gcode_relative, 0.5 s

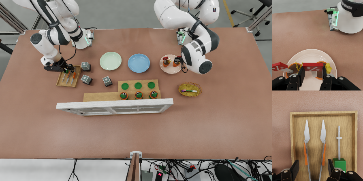R 340 -561 66, 8 -1 -100, -9 -100 0, 62. L 284 352 153, -67 -4 -74, 3 100 -7, 39. Camera 823 26 935, -33 -2 -94, 0 100 -2

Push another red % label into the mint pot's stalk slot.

T2 G91 G1 X-12.0 Y-0.7 Z-3.4 A1.9 B1.9 C2.3 S29.1
